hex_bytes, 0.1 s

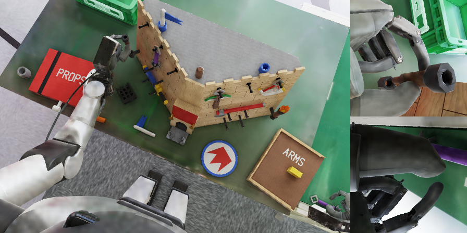R 553 991 -73, -10 97 -24, 45 26 85, 26, tips 97 95 121, 80 151 119, 44 105 59, 26 112 67, 5 111 69. L -162 820 464, 90 17 40, 40 3 -92, 14, tips 46 -110 135, 37 -145 128, 12 -108 69, -7 -113 76, -29 -111 74. Camera 974, 0 97 24, 100 0 0

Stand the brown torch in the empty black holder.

800800800800800800BF48008008008008008008008008008008008008008008007EF80980B8147EF7EFFFF800800800800800800800800800800800800800800800
